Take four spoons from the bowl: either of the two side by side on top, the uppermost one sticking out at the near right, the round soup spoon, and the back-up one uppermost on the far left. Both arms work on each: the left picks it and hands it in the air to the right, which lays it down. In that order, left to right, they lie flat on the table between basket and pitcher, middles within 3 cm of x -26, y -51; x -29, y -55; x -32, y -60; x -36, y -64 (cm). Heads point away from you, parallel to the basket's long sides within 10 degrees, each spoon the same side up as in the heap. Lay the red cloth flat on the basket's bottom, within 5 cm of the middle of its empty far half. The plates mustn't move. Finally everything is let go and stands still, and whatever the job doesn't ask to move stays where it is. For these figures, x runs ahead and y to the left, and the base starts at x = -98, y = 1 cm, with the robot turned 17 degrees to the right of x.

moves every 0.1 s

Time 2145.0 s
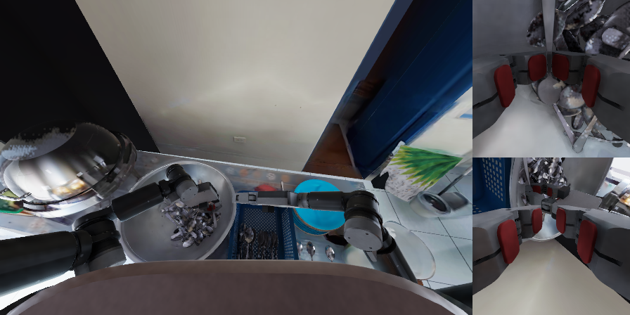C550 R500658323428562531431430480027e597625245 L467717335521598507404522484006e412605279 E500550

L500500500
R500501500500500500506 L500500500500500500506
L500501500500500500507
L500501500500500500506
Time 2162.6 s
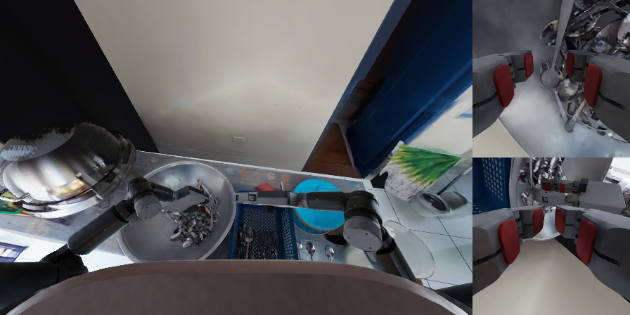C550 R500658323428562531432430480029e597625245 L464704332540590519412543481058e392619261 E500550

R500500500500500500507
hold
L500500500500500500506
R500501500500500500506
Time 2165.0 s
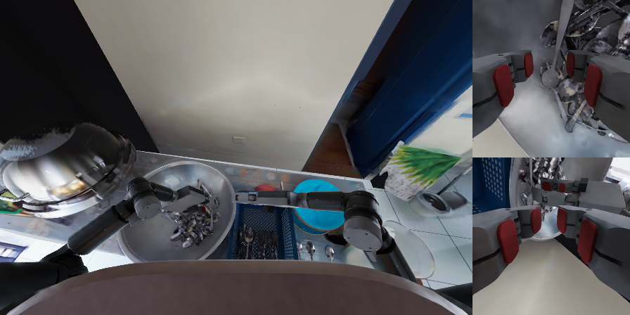C550 R500657323428562531432430480028e597625245 L465704332540590519412544481058e393619261 E500550

L501501500499500504493
R500500500500500500506 L501502500498500509495
L502500501499500506509
L503500502499500505500
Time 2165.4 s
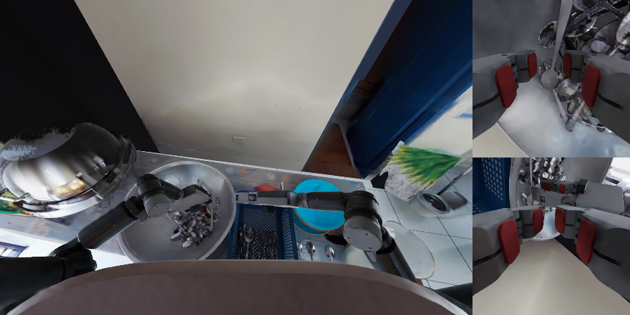C550 R500657323428562531432430480028e597625245 L465705332532593517408535480047e398617265 E500550

R500501500500500500506 L502502501497500508500
L502501500498501506506
L503500501499501506500
L503501501498500508500
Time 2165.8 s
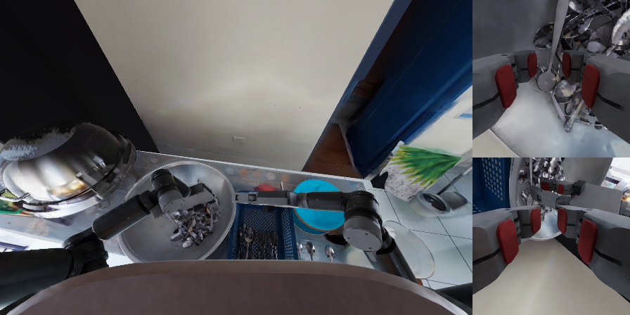C550 R500657323428562531432430480032e597625245 L465706331523596514406526480046e404614270 E500550

L502502501498500507506
L503501501499500507500
L502501500498500508500
R500500500500500500506 L503500501498501506508
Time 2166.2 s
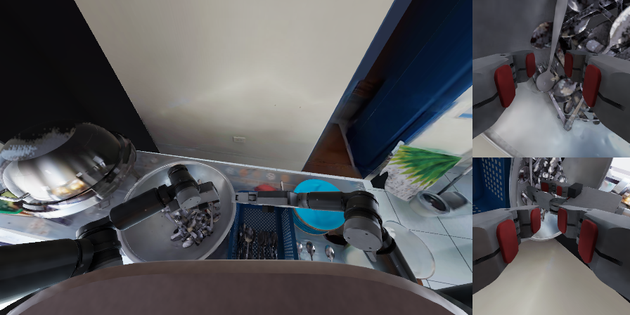C550 R500657323428562531432430480031e597625245 L466706332511599511403513479051e415608276 E500550

L501501502498500507500e524486507
L502501502498500508500e530481509
R501501500500500500506 L504500501499501506507
L502499501
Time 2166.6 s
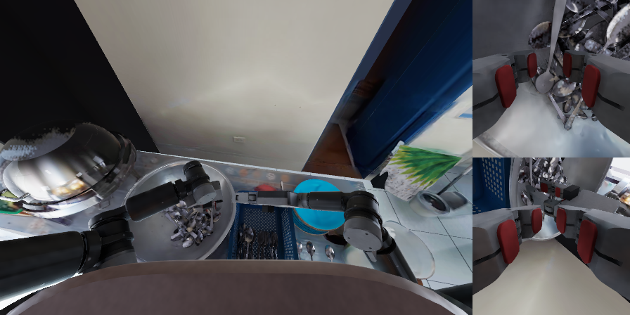C550 R500657323428562531432430480028e597625245 L466707332502600509402503480047e423602279 E500550

hold
R500500500500500500506 L500501500500499500507
hold
hold
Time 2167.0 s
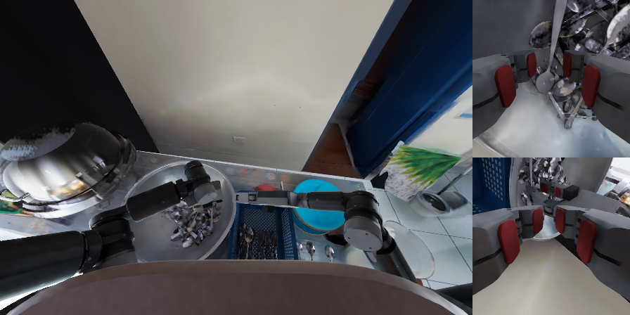C550 R500657323428562531432430480029e597625245 L466707332501600509402503479051e424601279 E500550

R500501500500500500505 L500500500500500500505
hold
hold
L500501500500500500507
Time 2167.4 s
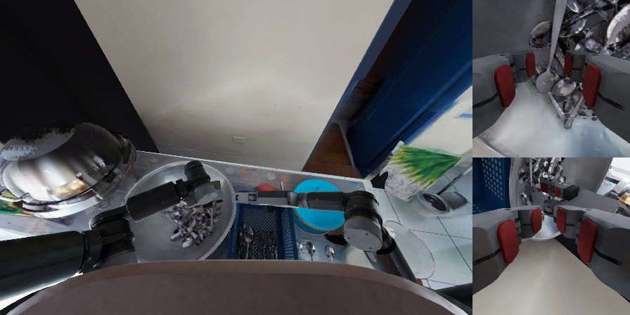C550 R500657323428562531432430480031e597625245 L466707332501600509402503479051e424601279 E500550

hold
hold
L500500500500500500506
R500500500500500500506
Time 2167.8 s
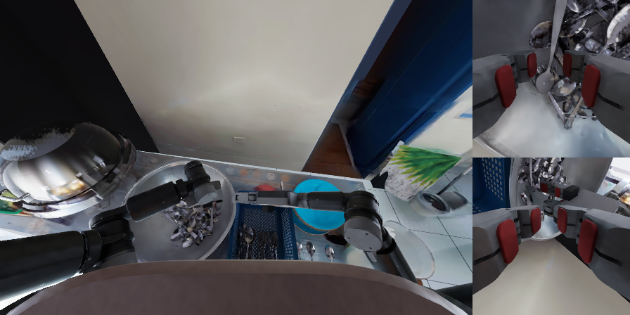C550 R500657323428562531432430480031e597625245 L466707332501600509402503479048e424601279 E500550

hold
L500501500500500500506
R500501500500500500507
hold
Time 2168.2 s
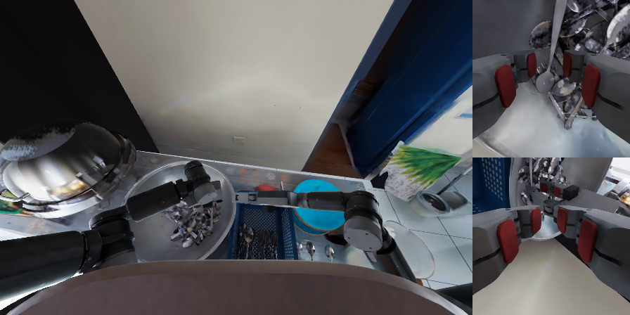C550 R500657323428562531432430480029e597625245 L466707332501600509402503479051e424601279 E500550

L500500500500500500506
hold
hold
L500501500500500500505
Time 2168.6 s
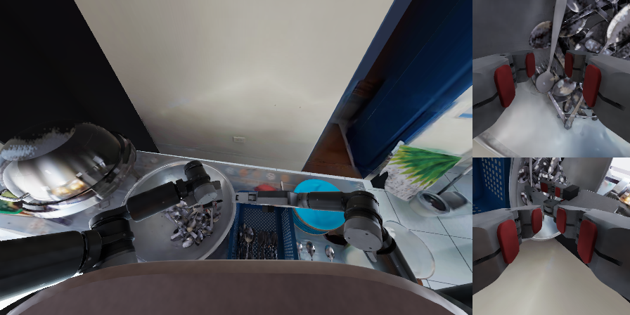C550 R500657323428562531432430480029e597625245 L466707332501600509402503479054e424601279 E500550

hold
R500500500500500500505
L500500500500500500508
hold
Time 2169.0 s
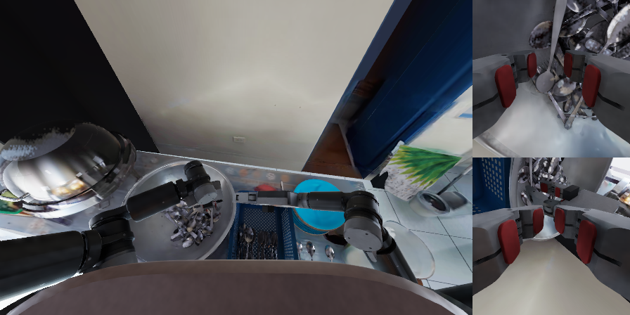C550 R500657323428562531432430480028e597625245 L466707332501600509402503479047e424601279 E500550

R500500500500500500507
L500501500500500500509
hold
R500501500500500500505
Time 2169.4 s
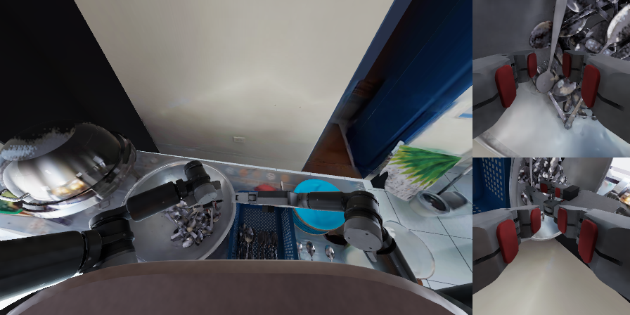C550 R500657323428562531432430480032e597625245 L466707332501600509402503479050e424601279 E500550

L500501500500500500507
hold
hold
L500500500500500500507
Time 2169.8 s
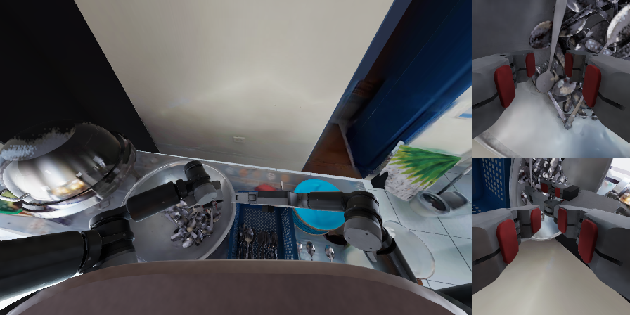C550 R500657323428562531432430480032e597625245 L466707332501600509402503479053e424601279 E500550

hold
hold
R500500500500500500506 L500501500500500500507
hold
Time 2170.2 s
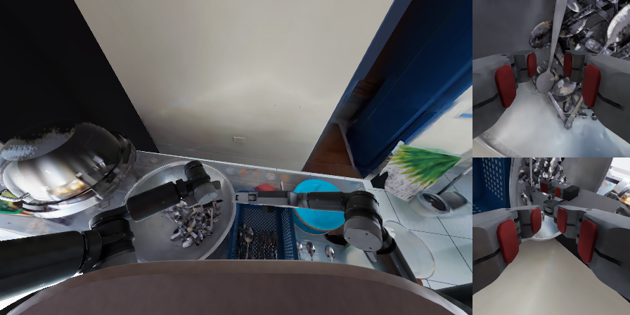C550 R500657323428562531432430480028e597625245 L466707332501600509402503479047e424601279 E500550

hold
R500501500500500500506 L500500500500500500507
hold
hold
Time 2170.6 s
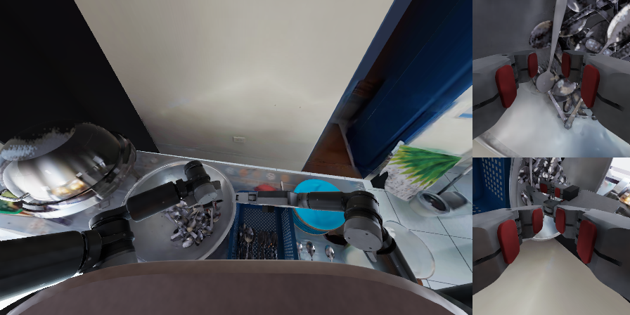C550 R500657323428562531432430480028e597625245 L466707332501600509402503479049e424601279 E500550

L500501500500500500509
R500500500500500500505
hold
L501500500500500500508
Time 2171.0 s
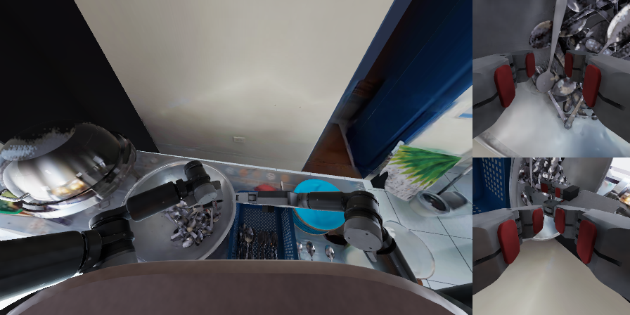C550 R500657323428562531432430480029e597625245 L466707332501600509402503479052e424601279 E500550

R500501500500500500506
hold
L500501500500500500508
R500500500500500500505
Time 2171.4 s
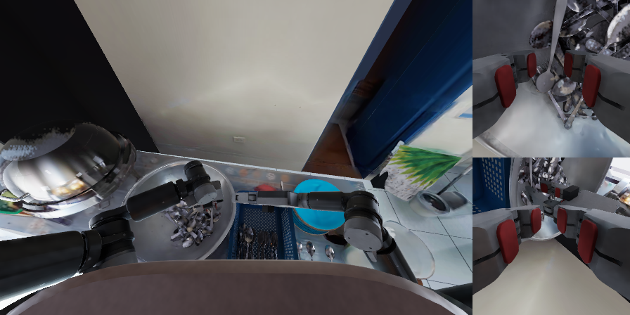C550 R500657323428562531432430480031e597625245 L466707332501600509402503479051e424601279 E500550

hold
L500500500500500500508
R500501500500500500505
hold
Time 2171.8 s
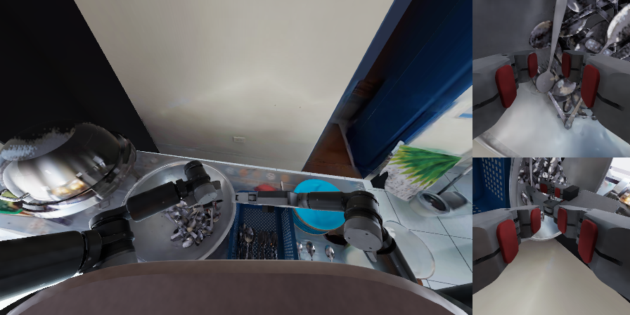C550 R500657323428562531432430480030e597625245 L466707332501600509402503479049e424601279 E500550

L500501500500500500507
hold
R500500500500500500505
L500500500500500500507
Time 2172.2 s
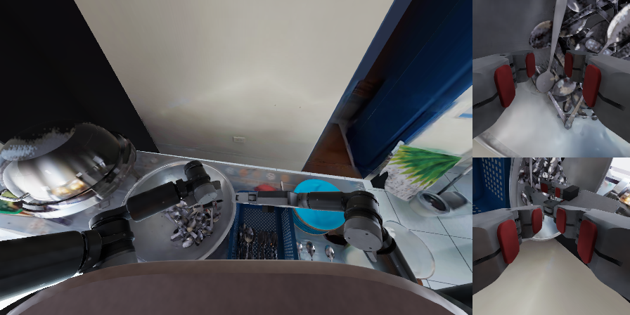C550 R500657323428562531432430480028e597625245 L466707332501600509402503479052e424601279 E500550

hold
hold
L500501500500500500506
hold
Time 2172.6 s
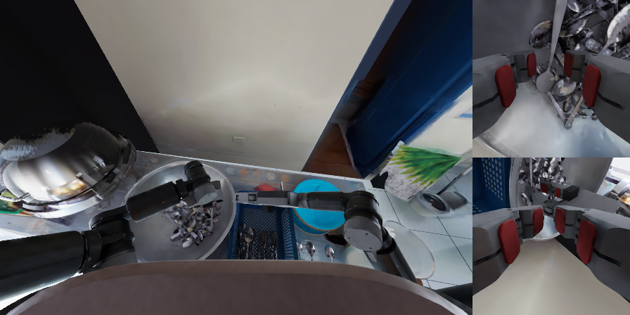C550 R500657323428562531432430480029e597625245 L466707332501600509402503479047e424601279 E500550

hold
L500500500500500500508
hold
hold
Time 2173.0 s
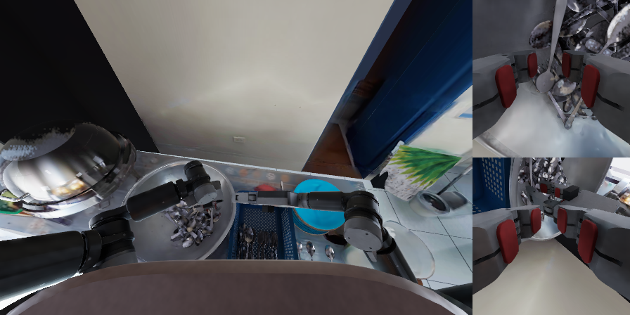C550 R500657323428562531432430480032e597625245 L466707332501600509402503479045e424601279 E500550

L500501500500500500506
hold
hold
L500500500500500500507
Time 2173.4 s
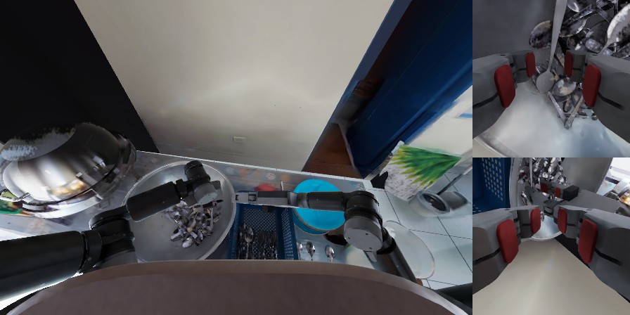C550 R500657323428562531432430480031e597625245 L466707332501600509402503479052e424601279 E500550

hold
hold
R500501500500500500505 L500501500500500500507
hold
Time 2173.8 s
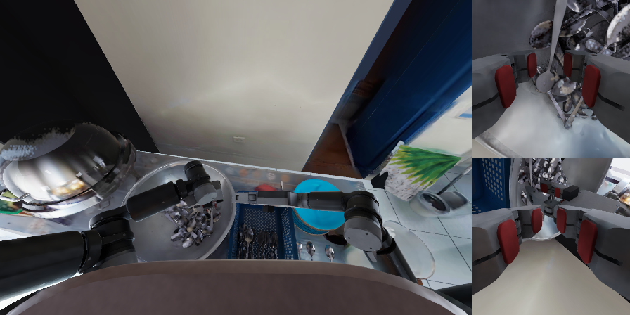C550 R500657323428562531432430480028e597625245 L466707332501600509402503479048e424601279 E500550

hold
R500500500500500500506 L500500500500500500508
hold
hold
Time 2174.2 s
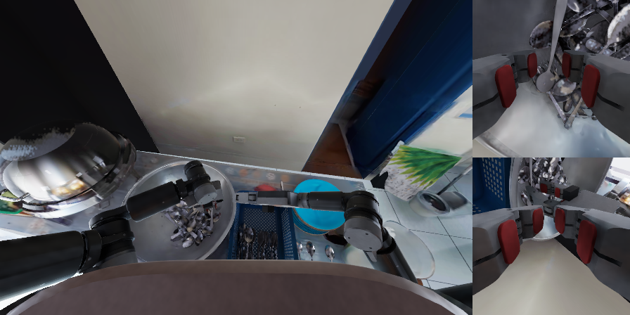C550 R500657323428562531432430480029e597625245 L466707332501600509402503479050e424602279 E500550

R500501500500500500506 L500501500500500500508
L500502501499504497472
L499504502498506495473
L498504502499505495500
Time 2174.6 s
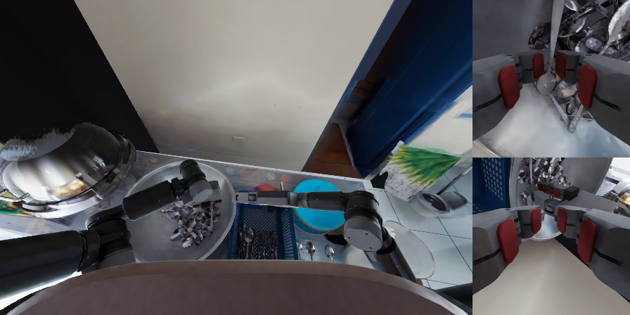C550 R500657323428562531432430480031e597625245 L466707333506600507401507485024e421603280 E500550

L498503502499505495500
L498503501499505495500
L498503501499504496500
R500500500500500500505 L499503501499503497500
